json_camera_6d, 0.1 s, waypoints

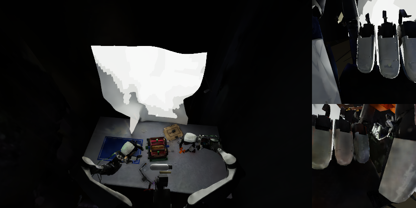R 220 361 1118, -64 77 -3, 72 58 -37, 37, tips 43 103 70, 46 40 77, 26 76 6, 41 75 -7, 54 72 -21. L -105 358 1027, 97 24 -2, 23 -94 26, 28, tips 45 -98 68, 45 -44 70, 25 -71 7, 30 -78 -18, 50 -69 -22. Camera 1209, 1 -64 -77
{"right": {"position": [0.220, 0.361, 1.118], "rotation": [0.269, 0.256, 0.929, 0.722, 0.584, -0.370], "gripper": 0.037, "thumb": [0.043, 0.103, 0.070], "index": [0.046, 0.040, 0.077], "middle": [0.026, 0.076, 0.006], "ring": [0.041, 0.075, -0.007], "little": [0.054, 0.072, -0.021]}, "left": {"position": [-0.105, 0.358, 1.027], "rotation": [-0.043, 0.256, 0.966, 0.233, -0.937, 0.259], "gripper": 0.028, "thumb": [0.045, -0.098, 0.068], "index": [0.045, -0.044, 0.070], "middle": [0.025, -0.071, 0.007], "ring": [0.030, -0.078, -0.018], "little": [0.050, -0.069, -0.022]}}

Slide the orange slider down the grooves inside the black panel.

{"right": {"position": [0.170, 0.334, 1.106], "rotation": [0.182, 0.398, 0.899, 0.619, 0.664, -0.419], "gripper": 0.000, "thumb": [0.043, 0.103, 0.070], "index": [0.046, 0.040, 0.077], "middle": [0.026, 0.076, 0.006], "ring": [0.041, 0.075, -0.007], "little": [0.054, 0.072, -0.021]}, "left": {"position": [-0.096, 0.347, 1.001], "rotation": [-0.128, 0.105, 0.986, 0.360, -0.922, 0.145], "gripper": 0.027, "thumb": [0.045, -0.097, 0.068], "index": [0.045, -0.044, 0.070], "middle": [0.025, -0.071, 0.007], "ring": [0.030, -0.078, -0.018], "little": [0.050, -0.069, -0.022]}}
